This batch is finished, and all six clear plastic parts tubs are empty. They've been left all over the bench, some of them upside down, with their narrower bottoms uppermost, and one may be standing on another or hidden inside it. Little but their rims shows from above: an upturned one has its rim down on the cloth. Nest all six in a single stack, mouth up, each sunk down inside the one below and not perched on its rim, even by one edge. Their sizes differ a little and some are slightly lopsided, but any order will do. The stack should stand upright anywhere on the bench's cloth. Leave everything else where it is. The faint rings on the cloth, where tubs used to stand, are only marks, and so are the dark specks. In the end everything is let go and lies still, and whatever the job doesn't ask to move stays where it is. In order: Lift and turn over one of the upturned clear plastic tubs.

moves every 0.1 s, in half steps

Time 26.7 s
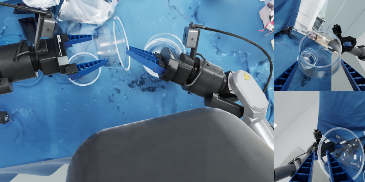C578 R492638303409472529496578563027e588650225 L477648308594518529534451420101e394623227

R487494502500500500482
R494496499500500500482
R496500497500500500480
R496500497500498500489
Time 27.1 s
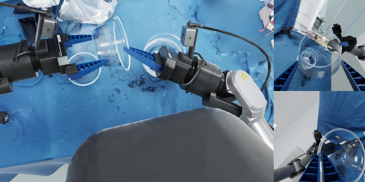C578 R491637303409472530497578563004e588650225 L477648308594518528534451420101e394623227

R496500497
R496500497
R496498497 L500500500500500500514
R498498498
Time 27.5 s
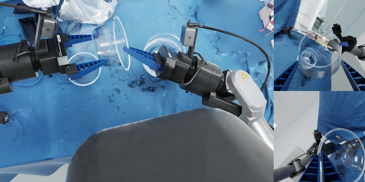C578 R491637303409472529496578563003e588650226 L476648308594518529534451420101e394623227

L475494491
L450490485
R513504504510496490497 L426514481507504516491
R525510509520490479497 L419540475511508530491
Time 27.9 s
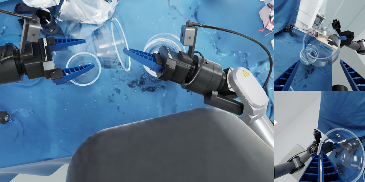C578 R492637302406474524497575566003e590649228 L466650304593524527535455418096e391620224

R534520512528486469497 L438566481513510541483
R535526510533484463497 L462582487514512545487
R537528511535484464497 L478590488516516546481e501498506
R534530512535484464497 L479588490516516544487e503502507
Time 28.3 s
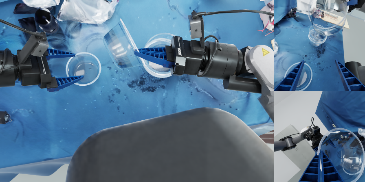C578 R498643303400495508504557582003e599641239 L457668301583550523538477411073e389616224

R534532512533482463497 L484586489515516543482
R535530510533482463497 L482590489514514545488
R535530510535484464497 L482590489516514546482
R535528508535482464497 L482590489515516543487
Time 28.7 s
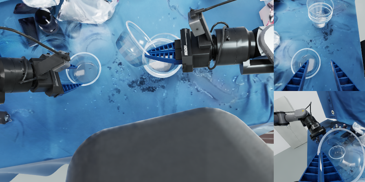C578 R504649304402518498505537593003e604634247 L454684300567570522534497406053e390615225

R535530508533482463497 L484580489513514541484
R533530508533482463497e513468529 L487572492512512537490e509516506
R531528506535480466497e510470524 L492554490509512526490e510518502
R531524508535482466497 L496542491507508519494
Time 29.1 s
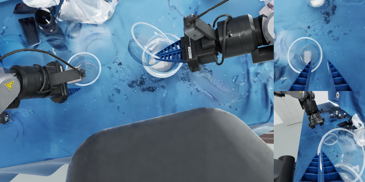C578 R512657305412547492497510599003e607625254 L450700298548585524524514404035e391617227

R533528508533482463497 L497522495504504511500
R534528504533480463497 L504506499
R533528506535480466497 L502498502
R531528506535480466497 L500500500
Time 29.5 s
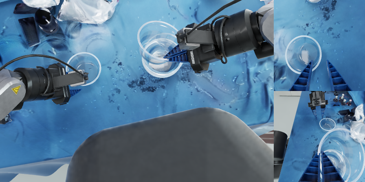C578 R519663306429570495482489598003e610618258 L450702298546586524522515404033e391618227

R530526505530482467497
R526522505528484470497
R520518504522488478497
R516514501515492482497
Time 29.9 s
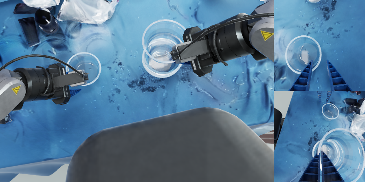C578 R524668307444583502469476592003e611613260 L450702298546586524522516404033e391618227

R508506501508496491497
hold
hold
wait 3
R502540502502500502497 L513522506
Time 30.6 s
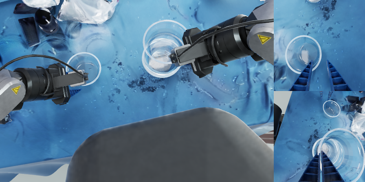C578 R525670307445584504467474591003e611614260 L450703298545586525522516404033e392618227

R502580502501500504497 L524544514
R503594492497502506497 L528544513
R501580494 L520534512
R501560494 L515524509
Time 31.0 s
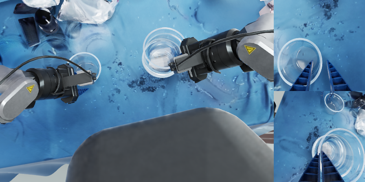C578 R525685307443582505468472591003e610621256 L454711300546586524522516404033e396623230

R499546496 L513518506
R498532498 L507508505500500500478
R499524496 L504502503500500500478
R500512498498500502514 L502500502500500500477
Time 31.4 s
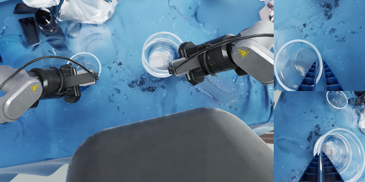C578 R525691307443582505468473591004e608624255 L455712301545586524522516404008e397625231

R500506498498500502513 L502500500500500500488
R500502498500500500518 L502500500
R498502498500500500510 L502502500
R511472498500500500505 L508468501
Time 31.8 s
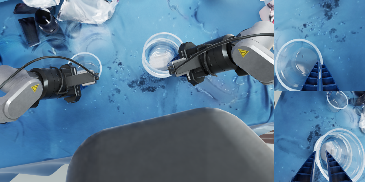C578 R525691307443582504468473591023e608624255 L455712301545586524522516404002e398625231

R523442498 L512434502
R565444512 L539408509502504500499
R598462520e536458470 L563402511502508500499
R609486524498504498507e526472468 L583400513502510498499e517486540
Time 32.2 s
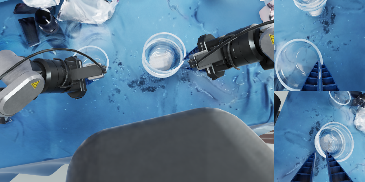C578 R538681309442582504467472590025e614615252 L465695301546586522520514403002e397618236

R596498521498504500507 L587404516502510498499e526492545
R574504516498504500505 L593408515502510498499
R558502515 L592408517502508500499
R531500506 L603424517502508500499
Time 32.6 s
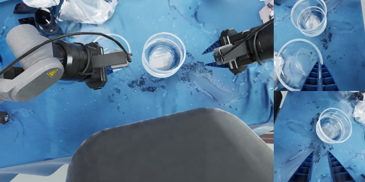C578 R552681312442582504468473591030e617613249 L484677304547586519515514402002e404616247

R512500502 L613438516504510499499
L619468514502510500499
L621488514502508500499
L612500510500508500499
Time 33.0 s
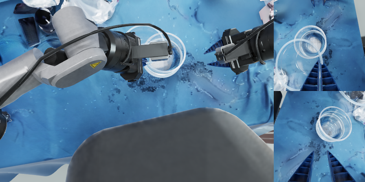C578 R553681312442582504469473591031e617612249 L508671306549585518509515402002e420615259

L600504510500508500499
L575504510
L557502508500504500499
L528500505
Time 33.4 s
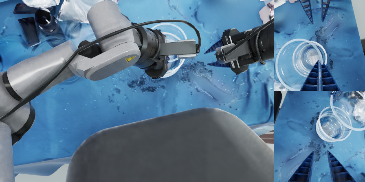C578 R553681312442582504469473591031e617612249 L522672308549586516505515401002e433615265

L510498502
hold
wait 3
L500528500
L498558500502500498499
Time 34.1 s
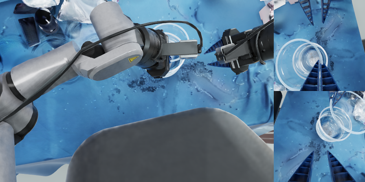C578 R553681312442582504469473591031e617612249 L523675309550585516505516401002e434616264

L495566495
L497556495
L498540498
L496532497
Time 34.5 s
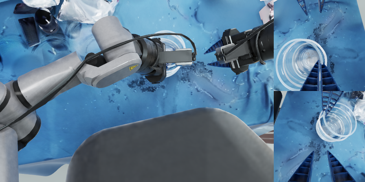C578 R553681312442582504469473591031e617612249 L522685308550585516505516401002e434621262

L498522500
L498518500
L500510500502500500515
L500506500502500500515
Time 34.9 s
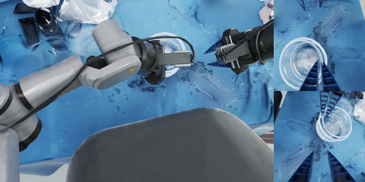C578 R553681312442582504469473591031e617612249 L522688308550585517505517402009e434623261

L500502498500500500519
L500502498500500500510
L489472494500500500506
L479442492
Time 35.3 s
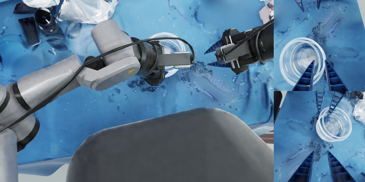C578 R553681312442582504469473591031e617612249 L521685307550585517505516401024e431622261

L439440491
L406456483
L396484479500498502506
L408494479500498500506
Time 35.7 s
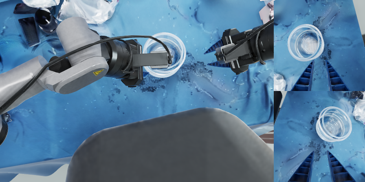C578 R553681312442582504469473591031e617612249 L506677304550585517505517402027e418618257

L428500483498498500505
L445500490
L474500495
L490500500
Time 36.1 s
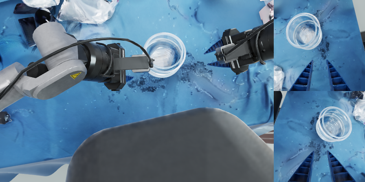C578 R553681312442582504469473591031e617612249 L495678301549585517505516401032e409617252

hold
hold
hold
hold
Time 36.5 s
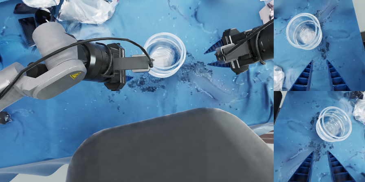C578 R553681312442582504469473591031e617612249 L495678301550585517505516401032e409617252

hold
hold
hold
hold
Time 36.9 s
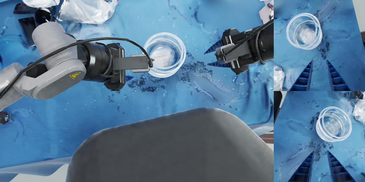C578 R553681312442582504469473591031e617612249 L495678301550585517506516401032e409617252

hold
hold
hold
hold
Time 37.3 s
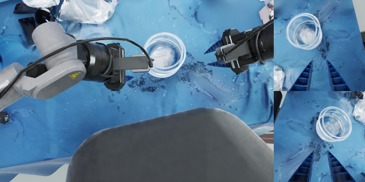C578 R553681312442582504469473591031e617612249 L495678302550585517506516401032e409617251

done
